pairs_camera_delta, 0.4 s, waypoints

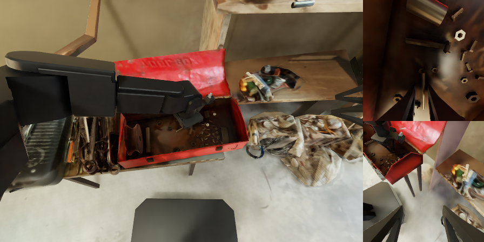R 394 -41 402, -63 -6 77, 57 -71 41, 56. L 15 13 594, -1 50 87, 53 74 -42, 18. Base. Camera 1367, 0 -50 -87

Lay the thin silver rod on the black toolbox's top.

R: position x=+0 y=+0 z=+0 rotation rx=+0.1 ry=+0.0 rz=+0.0 grip=-1 | L: position x=+2 y=+4 z=-1 rotation rx=-0.2 ry=+0.5 rz=+0.5 grip=-18 | base forward=+0 left=+0 turn_left=+0.0
